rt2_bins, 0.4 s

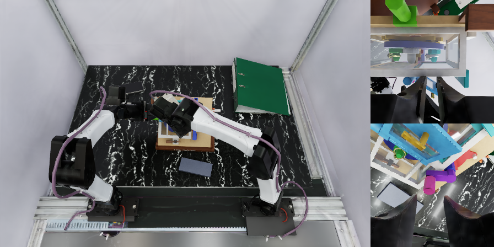R 268 8 198, 57 -3 -82, 51 -77 38, 40. L 345 125 181, 37 -73 -58, 82 -3 57, 16. Camera -178 10 968, 51 1 -86, 0 -100 -1

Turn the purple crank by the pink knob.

0 132 128 121 128 128 128 137 128 128 128 128 128 128 208
